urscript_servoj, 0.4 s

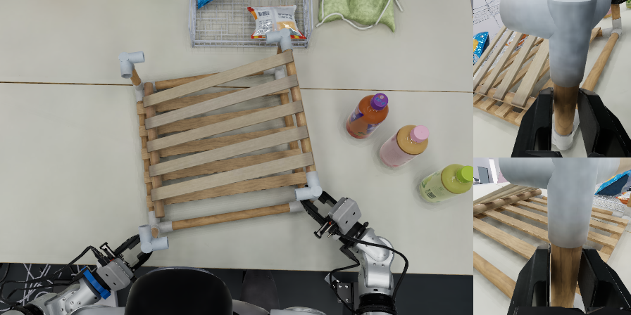R joints 9 -45 0 3 44 -19 53, 240 -185 92, 68 72 -9, 73 -69 0, 18. L joints 15 76 -46 -13 -1 -52 25, 151 111 82, 68 -73 -9, -71 -62 -34, 19. Camera 75 -54 947, 26 0 -96, 1 -100 0
servoj([0.1493, -0.7851, -0.0007, 0.0549, 0.7602, -0.3233, 0.9302]) # right
rq_move(198) # right
servoj([0.2663, 1.3315, -0.7973, -0.2275, -0.0199, -0.9019, 0.4422]) # left
rq_move(196) # left

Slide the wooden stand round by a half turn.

servoj([-0.2067, -0.7532, 0.0456, 0.3730, 0.7585, -0.2322, 0.9484]) # right
rq_move(238) # right
servoj([0.1482, 1.1149, -0.9381, -0.4620, 0.1224, -0.5412, 0.1916]) # left
rq_move(219) # left
